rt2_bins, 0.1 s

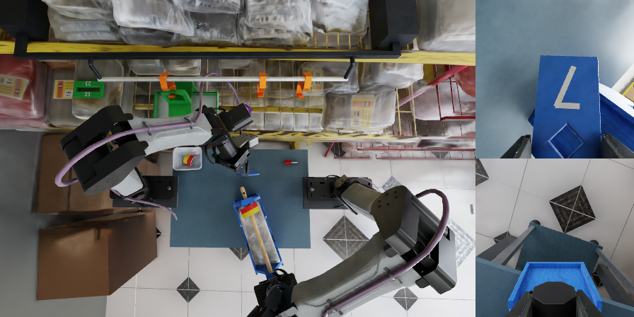R -264 -100 102, -24 -9 -97, -33 94 0, 22. L 57 -2 39, -55 -40 -74, -34 -70 63, 39. Camera 0 -4 775, 13 2 -99, 1 -100 -2

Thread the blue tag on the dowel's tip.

0 128 128 128 128 128 128 198 126 131 135 149 142 150 255
